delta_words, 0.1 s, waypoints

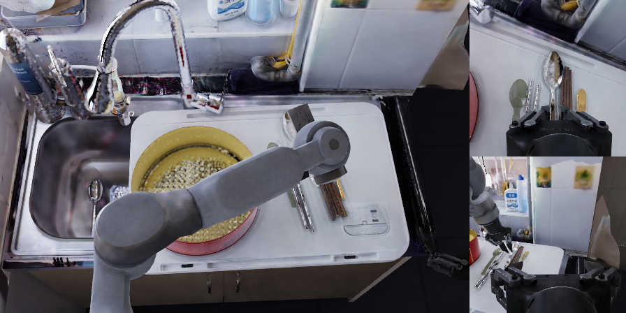R 395 936 346, -28 27 92, 95 -2 30, 102. L 158 1067 562, 3 88 46, 92 -21 33, 16. Camera 1095, 0 89 46, 100 0 0

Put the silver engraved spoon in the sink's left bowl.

L left 2 down 16 away 2 tipaway 0 close 1
